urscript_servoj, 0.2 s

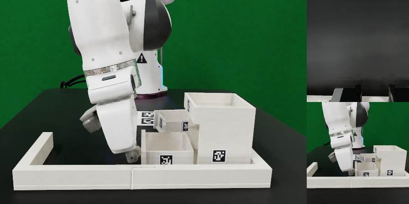R joints -44 46 33 -118 -21 155 -41, 572 -52 25, 4 24 -97, -100 7 -2, 19. Camera 1107 -76 242, -97 11 -23, 10 99 3
servoj([-0.7631, 0.7957, 0.5832, -2.0648, -0.3743, 2.7036, -0.7094])
rq_move(195)

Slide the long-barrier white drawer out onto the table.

servoj([-0.7956, 0.7913, 0.5992, -2.0534, -0.3683, 2.6461, -0.7538])
rq_move(200)
